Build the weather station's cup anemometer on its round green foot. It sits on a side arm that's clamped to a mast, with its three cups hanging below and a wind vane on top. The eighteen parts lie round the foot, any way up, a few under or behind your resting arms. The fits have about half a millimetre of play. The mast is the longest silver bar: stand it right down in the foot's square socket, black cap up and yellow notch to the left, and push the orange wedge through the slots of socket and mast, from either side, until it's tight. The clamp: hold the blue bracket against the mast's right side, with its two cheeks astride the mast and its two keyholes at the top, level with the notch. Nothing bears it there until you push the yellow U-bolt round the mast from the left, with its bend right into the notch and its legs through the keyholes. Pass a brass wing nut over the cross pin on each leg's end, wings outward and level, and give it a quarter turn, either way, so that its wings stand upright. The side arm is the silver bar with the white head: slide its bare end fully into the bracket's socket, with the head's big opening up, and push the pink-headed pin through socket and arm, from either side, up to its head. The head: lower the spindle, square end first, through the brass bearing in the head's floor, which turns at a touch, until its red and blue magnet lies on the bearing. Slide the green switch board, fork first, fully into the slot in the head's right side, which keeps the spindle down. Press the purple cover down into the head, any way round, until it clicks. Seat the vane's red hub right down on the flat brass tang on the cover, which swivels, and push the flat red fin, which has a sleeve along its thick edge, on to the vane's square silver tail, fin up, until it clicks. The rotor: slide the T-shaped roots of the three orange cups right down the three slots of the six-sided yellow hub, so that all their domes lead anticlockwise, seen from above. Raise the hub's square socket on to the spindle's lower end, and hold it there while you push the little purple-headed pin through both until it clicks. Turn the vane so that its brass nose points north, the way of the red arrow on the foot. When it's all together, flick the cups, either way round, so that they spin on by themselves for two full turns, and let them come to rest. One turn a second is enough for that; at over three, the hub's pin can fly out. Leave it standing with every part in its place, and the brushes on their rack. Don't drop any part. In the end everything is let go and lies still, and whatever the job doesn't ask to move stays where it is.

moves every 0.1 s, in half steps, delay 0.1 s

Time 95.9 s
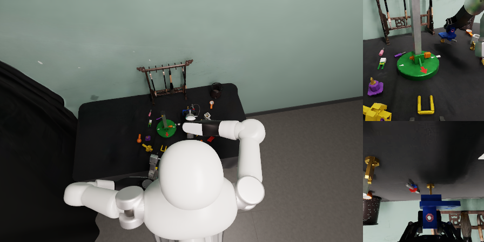C564 R508800415499570571400500499022e573717339 L462812341521547586597500476044e385735275

L506508524500500498500
L505506520
L505506520
L505504518
L503502512
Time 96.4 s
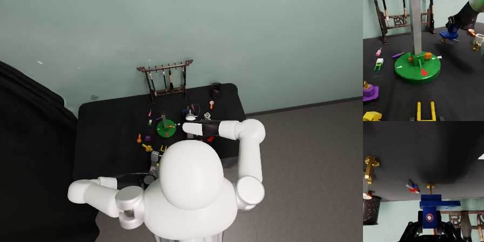C564 R508800415499570571400500499022e573717339 L463814346521547586597500476044e387737278

L501502512
L503504516
L503504518
L503504514
L501502508502500500460
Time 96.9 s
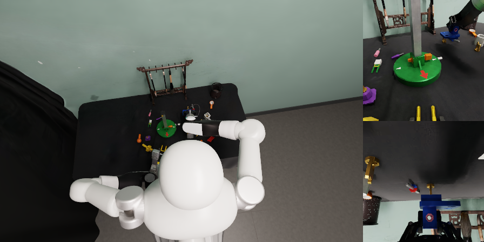C564 R508800415499570571400500499022e573717339 L463816349521546586597499476044e388738279

L502498504502500500460
L500498502500500500465
L500498502500500500465
L500498502500500500465
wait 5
R492492493499500512490 L497478492
R485484487496498524490 L495456482
R477474478495498542490 L489434487500512502490
